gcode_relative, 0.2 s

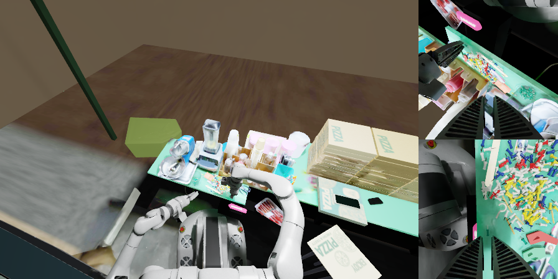R 529 -147 22, -1 0 -100, 94 -34 -1, 13. L 483 115 160, 66 -54 -52, 16 78 -61, 15. Camera -47 35 1247, 68 -1 -73, -1 -100 1

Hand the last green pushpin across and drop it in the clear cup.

T1 G91 G1 X0.4 Y0.1 Z-2.6 A0.0 B0.0 C0.0 S14.9
T2 G91 G1 X0.0 Y0.0 Z0.0 A0.0 B0.0 C0.0 S14.9
